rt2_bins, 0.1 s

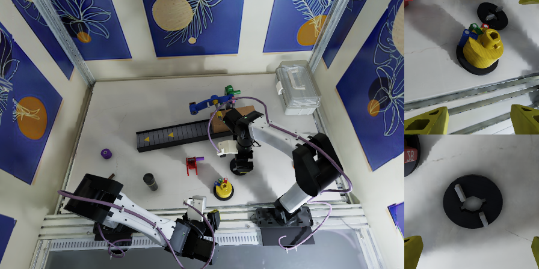R 224 -166 85, 1 0 -100, 100 2 1, 92. L 17 -24 80, 68 -43 -60, -23 -90 38, 50. Camera -196 -23 941, 53 1 -85, -3 -100 -3

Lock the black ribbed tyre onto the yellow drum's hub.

0 127 128 121 128 128 127 0 128 128 128 128 128 128 117
